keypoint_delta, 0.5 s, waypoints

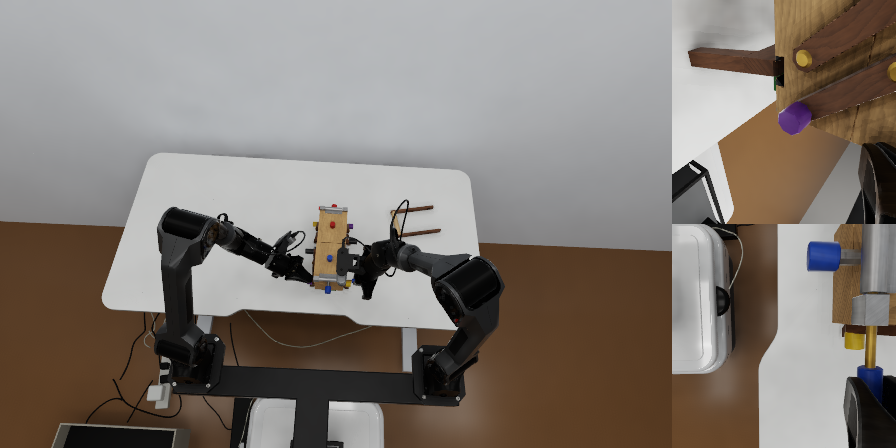R 84 1024 364, -26 96 1, 6 1 100, 11. L -54 1055 381, 80 54 -25, 55 -83 -2, 0. Camera 1200, 2 89 46, 100 -2 0

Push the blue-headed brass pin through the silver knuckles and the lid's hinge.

R494499499499501514498500492 L502500501500499500500500500
